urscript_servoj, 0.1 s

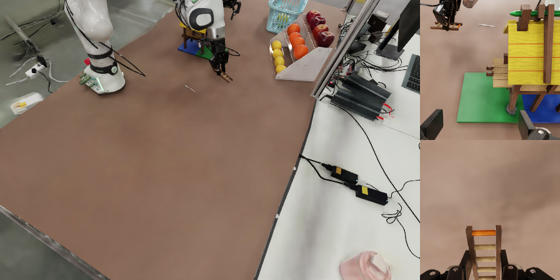R joints -108 -23 146 -129 -11 156 -115, 482 -203 81, 30 -13 -94, 23 97 -6, 35. L joints 10 -12 -53 -155 -102 140 132, 313 153 176, 6 -76 -65, -100 -7 0, 89. Camera 861 -1141 862, -23 53 -82, 88 47 6
servoj([-1.8854, -0.3927, 2.5512, -2.2509, -0.2004, 2.7224, -2.0032]) # right
rq_move(154) # right
servoj([0.1827, -0.2045, -0.9236, -2.6979, -1.7850, 2.4416, 2.3052]) # left
rq_move(2) # left

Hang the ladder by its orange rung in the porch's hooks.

servoj([-1.9556, -0.3713, 2.6595, -2.1307, -0.0923, 2.5075, -2.1644]) # right
rq_move(187) # right
rq_move(1) # left
